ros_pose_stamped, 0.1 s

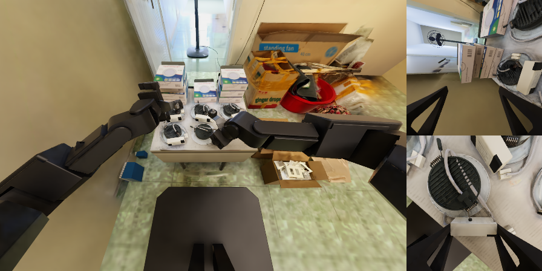R 469 -45 20, 24 24 -94, 69 -72 0, 71. L 586 197 145, 94 -4 -33, -33 -12 -94, 98. Base. Camera 221 27 463, 51 0 -86, 0 -100 0
right_pose: {position: {x: 0.4694, y: -0.0453, z: 0.0204}, orientation: {x: -0.914, y: -0.368, z: -0.160, w: 0.066}}
right_gripper: {position: 0.0707}
left_pose: {position: {x: 0.5855, y: 0.1974, z: 0.1450}, orientation: {x: -0.603, y: 0.548, z: -0.444, w: 0.373}}
left_gripper: {position: 0.0982}
base: {forward: 0.0000, left: 0.0000, turn_left: 0.000}

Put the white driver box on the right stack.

right_pose: {position: {x: 0.4685, y: -0.0469, z: 0.0206}, orientation: {x: -0.916, y: -0.365, z: -0.155, w: 0.064}}
right_gripper: {position: 0.0651}
left_pose: {position: {x: 0.5857, y: 0.1972, z: 0.1450}, orientation: {x: -0.604, y: 0.548, z: -0.444, w: 0.372}}
left_gripper: {position: 0.1000}
